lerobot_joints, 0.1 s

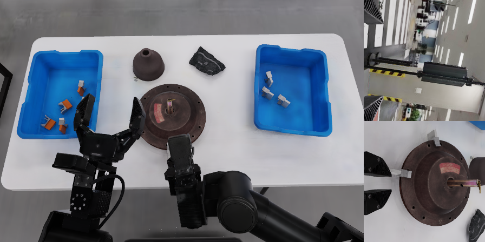R joints -13 -24 56 -118 -74 38 -75, 341 10 90, 57 9 -81, 17 -99 0, 21. L joints 28 5 -9 -126 8 -6 1, 448 152 315, 98 -15 13, -16 -97 15, 104. Camera 147 5 864, 38 -1 -93, -1 -100 0
{"right_j1.pos": -12.9, "right_j2.pos": -23.6, "right_j3.pos": 55.9, "right_j4.pos": -117.7, "right_j5.pos": -74.0, "right_j6.pos": 38.1, "right_j7.pos": -75.3, "right_grip.pos": 20, "left_j1.pos": 28.4, "left_j2.pos": 5.5, "left_j3.pos": -8.6, "left_j4.pos": -126.0, "left_j5.pos": 8.3, "left_j6.pos": -5.6, "left_j7.pos": 1.2, "left_grip.pos": 100}

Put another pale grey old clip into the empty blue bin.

{"right_j1.pos": -12.0, "right_j2.pos": -20.6, "right_j3.pos": 57.0, "right_j4.pos": -115.0, "right_j5.pos": -72.0, "right_j6.pos": 36.1, "right_j7.pos": -76.4, "right_grip.pos": 20, "left_j1.pos": 28.4, "left_j2.pos": 5.5, "left_j3.pos": -8.6, "left_j4.pos": -126.0, "left_j5.pos": 8.3, "left_j6.pos": -5.6, "left_j7.pos": 1.2, "left_grip.pos": 100}
